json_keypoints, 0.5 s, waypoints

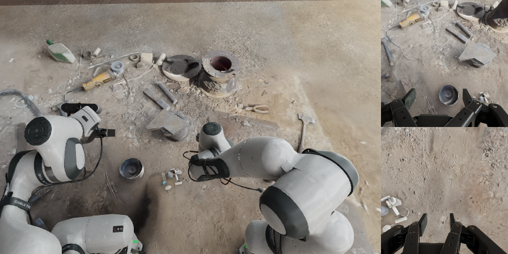R 341 -63 101, -3 3 -100, -9 -100 -3, 47. L 355 356 400, 51 -1 -86, -1 -100 1, 89. Camera -95 -26 1170, 53 4 -85, 4 -100 -2
{"right": {"points": [345.1, -66.1, 221.4, 344.4, -29.2, 102.4, 338.1, -95.9, 100.6]}, "left": {"points": [293.9, 357.1, 503.0, 354.5, 301.4, 400.1, 355.1, 410.4, 399.2]}}

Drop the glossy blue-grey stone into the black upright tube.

{"right": {"points": [340.6, 73.8, 205.9, 358.7, 103.7, 86.3, 315.7, 52.1, 85.8]}}
